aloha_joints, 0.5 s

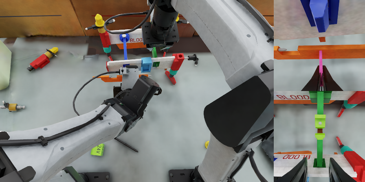R joints 19 117 119 -78 4 15, 422 -68 194, 26 1 -97, 6 -100 1, 34. L joints -42 91 40 0 -40 -28, 336 43 79, 79 16 -59, 9 -99 -14, 4. Camera 80 6 553, 43 -1 -90, -3 -100 0
[-0.730, 1.592, 0.705, 0.003, -0.704, -0.493, 0.04, 0.328, 2.037, 2.078, -1.359, 0.071, 0.254, 0.35]

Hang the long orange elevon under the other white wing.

[-0.775, 1.665, 0.659, 0.226, -0.695, -0.520, 0.00, 0.328, 2.037, 2.078, -1.359, 0.071, 0.254, 0.35]
